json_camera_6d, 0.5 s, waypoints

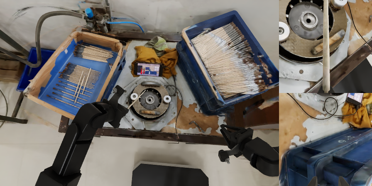R 323 138 640, -38 -40 84, -22 -84 -50, 19. L -54 71 659, 57 0 82, 72 48 -50, 3. Base. Camera 886, 1 -29 -96
{"right": {"position": [0.323, 0.138, 0.640], "rotation": [-0.901, 0.370, -0.227, -0.218, -0.838, -0.500], "gripper": 0.019}, "left": {"position": [-0.054, 0.071, 0.659], "rotation": [0.390, -0.879, -0.273, 0.721, 0.477, -0.504], "gripper": 0.003}, "base": [0.000, 0.000, 0.000]}

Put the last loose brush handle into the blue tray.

{"right": {"position": [0.399, 0.158, 0.620], "rotation": [-0.886, 0.352, -0.303, -0.192, -0.871, -0.452], "gripper": 0.020}, "left": {"position": [-0.130, 0.024, 0.665], "rotation": [0.365, -0.882, -0.297, 0.843, 0.449, -0.296], "gripper": 0.000}, "base": [0.000, 0.000, 0.000]}
